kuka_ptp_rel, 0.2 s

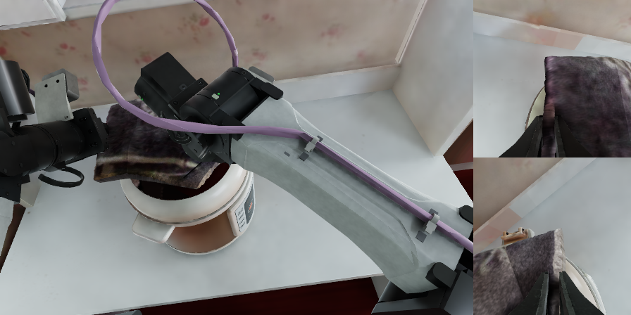R joints 53 106 114 -69 40 73, 343 41 315, 74 -9 -67, -39 -87 -30, 8. L joints 14 64 78 -55 11 -8, 307 275 336, 75 0 -66, 19 -96 22, 9. Camera -1 -14 691, 58 11 -81, 6 -99 -9

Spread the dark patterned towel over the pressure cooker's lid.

R: PTP_REL {A1 0.13, A2 -0.57, A3 -2.20, A4 0.97, A5 0.25, A6 0.82}
R: GRIP(0.0)
L: PTP_REL {A1 1.34, A2 -0.14, A3 -1.90, A4 1.39, A5 2.15, A6 0.41}
L: GRIP(0.0)
